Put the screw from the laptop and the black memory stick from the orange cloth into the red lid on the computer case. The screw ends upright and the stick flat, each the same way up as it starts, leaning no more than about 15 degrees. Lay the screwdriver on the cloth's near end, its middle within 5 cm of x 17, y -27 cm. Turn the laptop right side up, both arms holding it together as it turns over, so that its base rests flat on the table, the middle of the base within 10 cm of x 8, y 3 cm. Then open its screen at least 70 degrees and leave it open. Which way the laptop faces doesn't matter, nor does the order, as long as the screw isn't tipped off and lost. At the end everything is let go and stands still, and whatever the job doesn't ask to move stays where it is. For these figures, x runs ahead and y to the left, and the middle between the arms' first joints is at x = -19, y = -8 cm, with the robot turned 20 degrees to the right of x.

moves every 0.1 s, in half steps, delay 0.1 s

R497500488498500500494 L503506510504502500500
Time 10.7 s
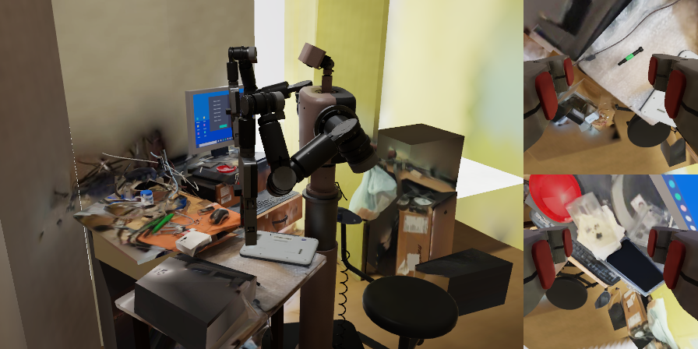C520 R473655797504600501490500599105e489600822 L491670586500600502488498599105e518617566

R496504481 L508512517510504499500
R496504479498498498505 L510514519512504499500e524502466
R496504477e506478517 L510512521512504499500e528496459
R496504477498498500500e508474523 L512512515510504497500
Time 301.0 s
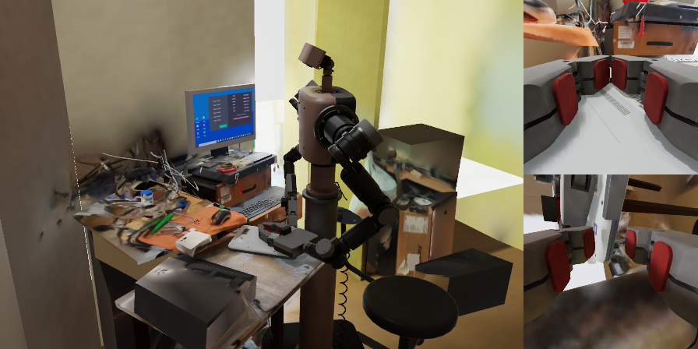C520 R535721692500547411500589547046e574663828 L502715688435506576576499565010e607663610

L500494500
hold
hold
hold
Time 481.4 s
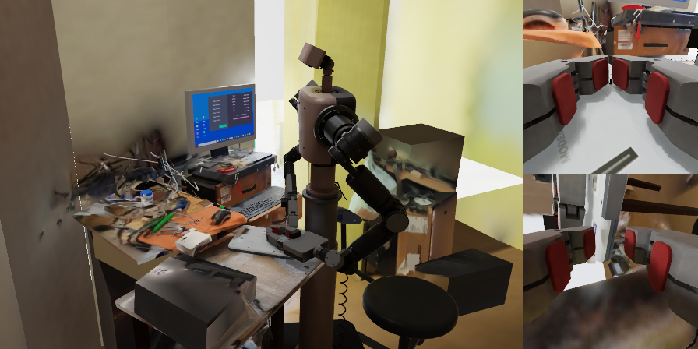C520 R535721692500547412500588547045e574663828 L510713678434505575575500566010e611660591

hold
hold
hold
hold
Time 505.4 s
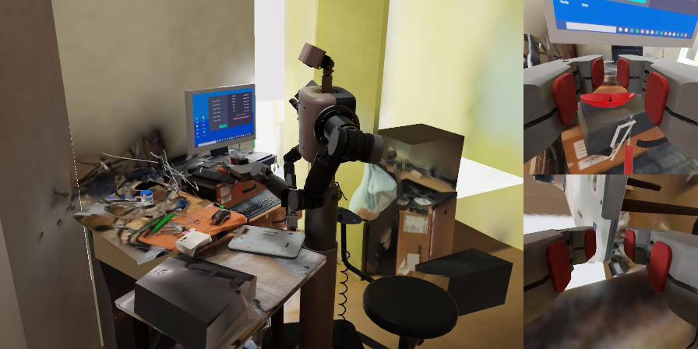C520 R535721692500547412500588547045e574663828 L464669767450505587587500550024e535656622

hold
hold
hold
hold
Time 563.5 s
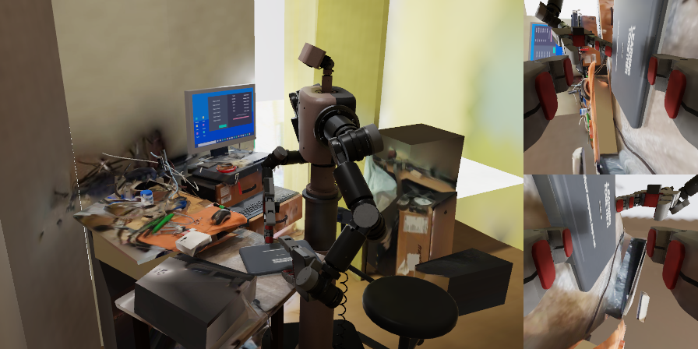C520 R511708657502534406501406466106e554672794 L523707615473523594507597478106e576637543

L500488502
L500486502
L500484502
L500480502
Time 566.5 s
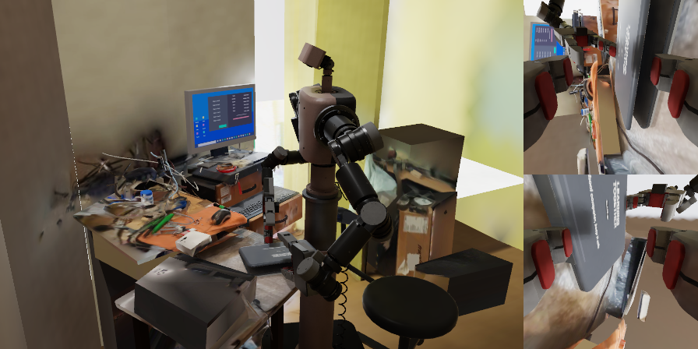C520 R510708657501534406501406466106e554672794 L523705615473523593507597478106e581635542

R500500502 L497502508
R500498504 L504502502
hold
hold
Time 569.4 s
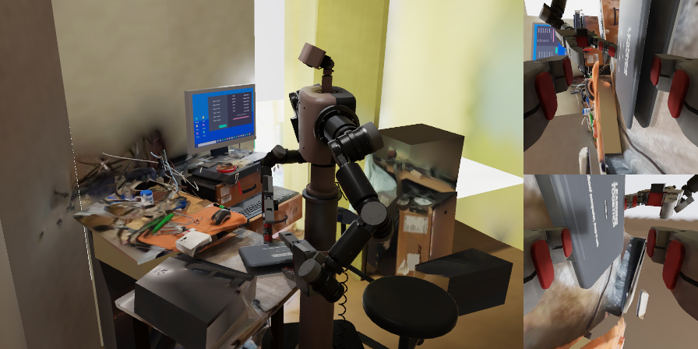C520 R510706659502534406501406466106e553672796 L523703615473523594506597478106e581635542

L500496498
L498498502
L500498504
L499498506
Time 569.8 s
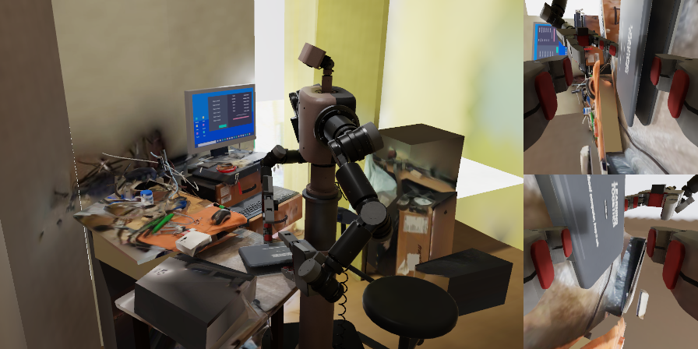C520 R510706659502534406501406466106e553672796 L523703615473522594506598479106e581635542

L500500504
L500500504502500502500
hold
L498498502
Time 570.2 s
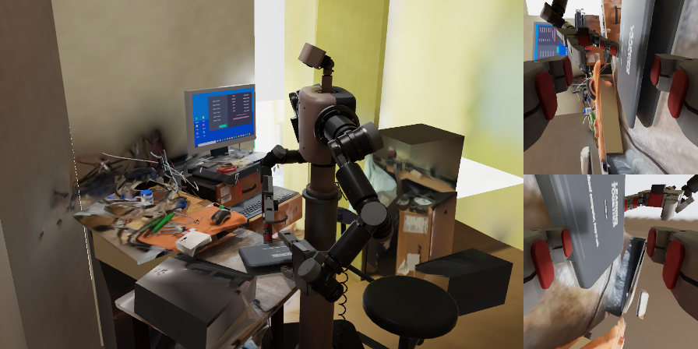C520 R510706659502534406501406466106e553672796 L522703616472522594506598479106e581636542

L500498504
L500500504
L500500504
L500498504
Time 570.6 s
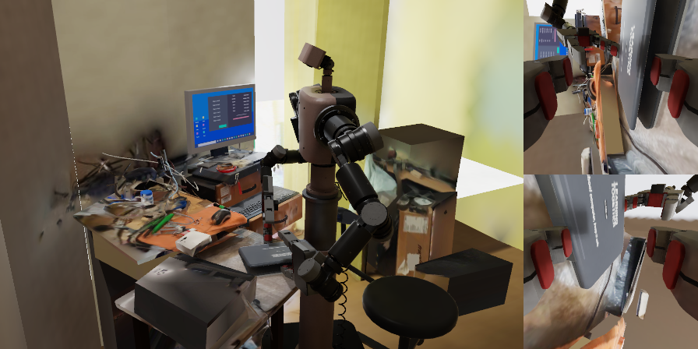C520 R510706659502534406501406466106e553672796 L522703617473521594505598479106e581636543

L500498504
L500500504
L500500504
L500498504
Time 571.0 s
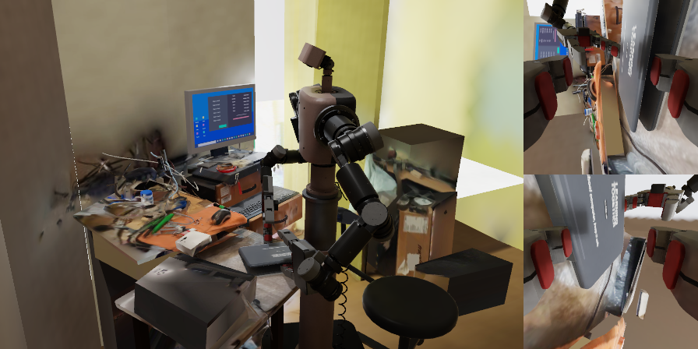C520 R510706659502534406501406466106e553672796 L522703618473521594505598479106e582636543

L500498504
L500500504
L500500504
L500498504
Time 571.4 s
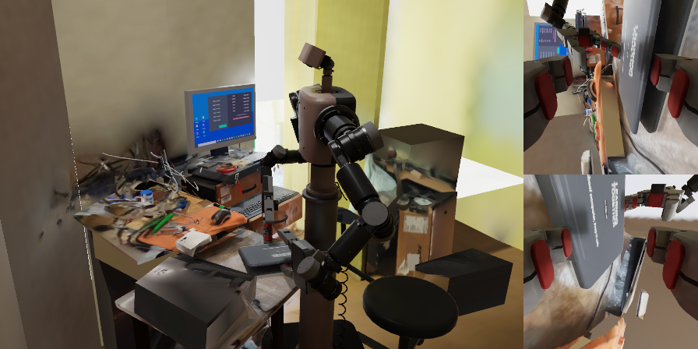C520 R510706659502534406501406466106e553672796 L522703619473521594505598480106e582636543

L500498504
L500500504
L500500504
L500500504
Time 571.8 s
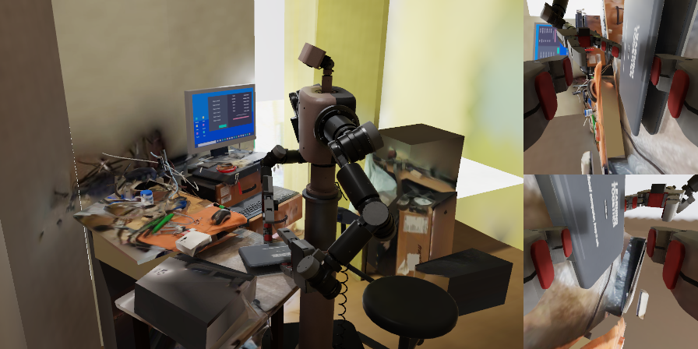C520 R510706659502534406501406466106e553672796 L522703620473521594505598480106e582635543

L500500504
L500498504
L500498504
L500500504
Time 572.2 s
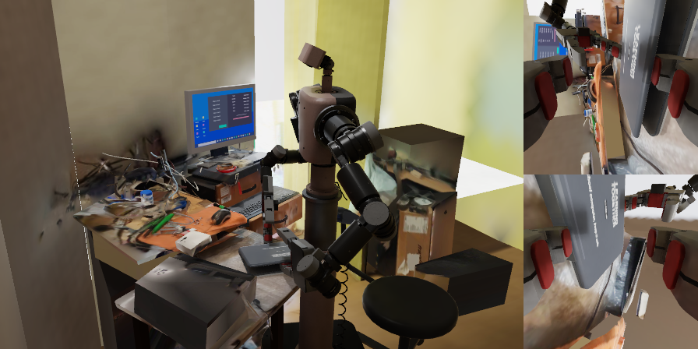C520 R510706659502534406501406466106e553672796 L522703621473521594505598479106e583635543

L500500504
L500498504
L500498504
L500500504
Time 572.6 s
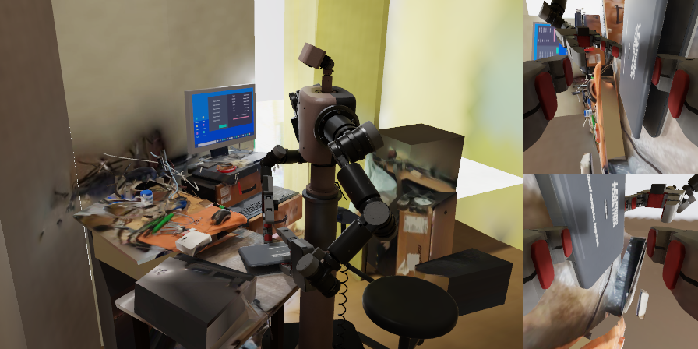C520 R510706659502534406501406466106e553672796 L521703622473522594505598479106e583635542

L500500504
L500498504
hold
hold
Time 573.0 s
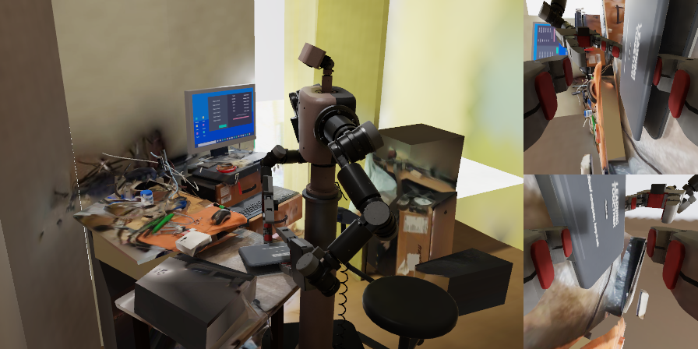C520 R510706659502534406501406466106e553672796 L521703622472522594505598479106e583635542

hold
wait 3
R497496510 L500490504
R494492521 L499480508500500498500
R493492525500502500500 L499476508
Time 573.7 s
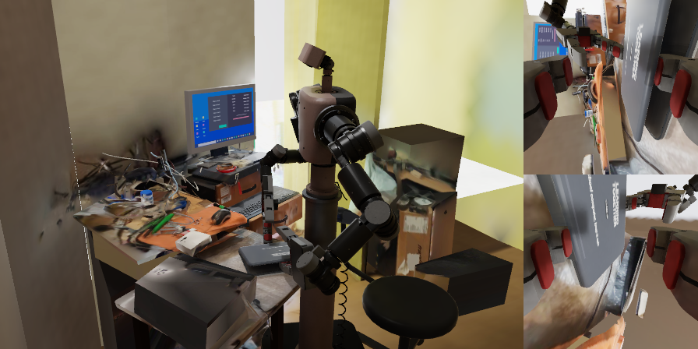C520 R509706661502534406501406466106e553672797 L521701623472521594506598479106e584634542

R496494518 L499482506
R496496516 L501482506
R494494517 L499476506
R496494518500502500500 L499474508
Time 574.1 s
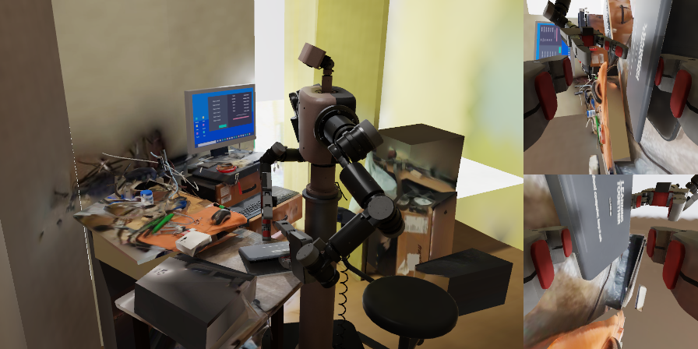C520 R508704665501534406501406466106e553672800 L521696625472521594506598479106e586630540

R496494518e511500509 L499474508502502500500
R496496516 L499476508
R495496514 L499476510e514496501
R496494516 L499476510502500500500e516498504
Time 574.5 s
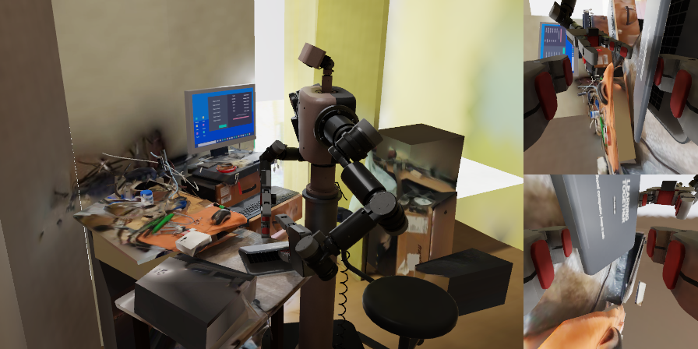C520 R507703668500534406500406466106e554672802 L520691626473521594506598480106e587627540

R496494516 L497474510
R494496515500502500500 L497474512504500500500
R494496515 L499476512
R499496512 L497480510
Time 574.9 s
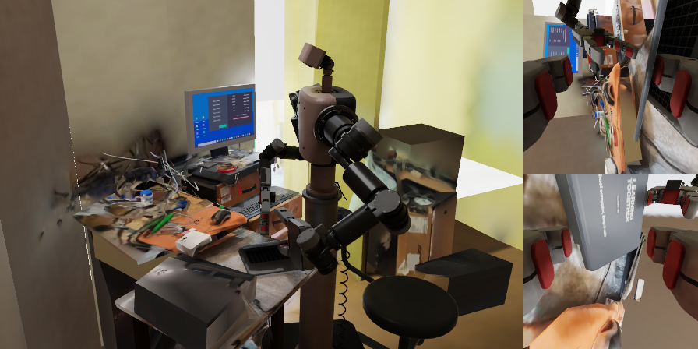C520 R506702672500534406500406466106e554672804 L520686629473519594506598482106e589626540

R497496512 L497480512502500502500
R497496514 L496478516504500502500
R496496516500502502500 L496478516
R497496514 L496478516504500500500
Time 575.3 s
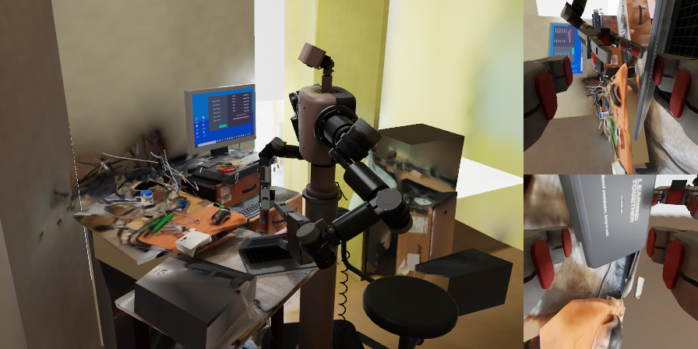C520 R505701675499534406500406466106e555672807 L519681632473517595505599484106e590624540

R497496514 L498478516
R495496514 L496478516504500500500
R497498508 L496480518
L496482520504500500500
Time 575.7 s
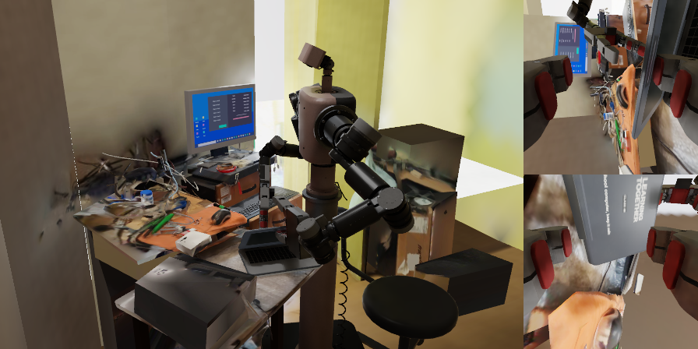C520 R505700677499534406500406466106e555671809 L518676635473514595504599487106e591624540

L496482520
L496482522504500502500
L496482522
L494482519504500500500
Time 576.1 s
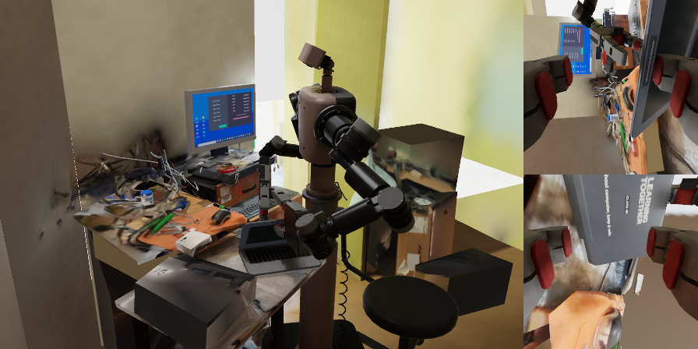C520 R505700677499534406500406466106e555671809 L517673639472512595504599489106e591624540

L496486522
L496488524504500500500
L496486524
Re495498512 L494486523502500502500
